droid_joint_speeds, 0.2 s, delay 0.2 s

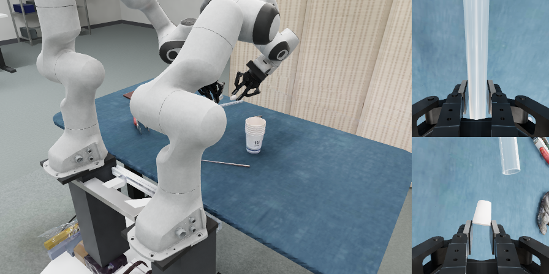R joints 4 44 12 -81 27 104 123, 602 28 134, -40 48 -78, -13 81 57, 19. L joints 10 -1 -34 -150 19 166 79, 459 40 154, 32 -5 -95, -23 96 -12, 20. Camera -465 -772 664, 64 59 -48, 68 -74 0

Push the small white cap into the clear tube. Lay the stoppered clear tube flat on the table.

[-0.07, -0.06, 0.04, -0.15, 0.10, 0.02, -0.16, 1.00, 0.01, 0.00, -0.02, 0.01, -0.04, -0.04, 0.01, 1.00]
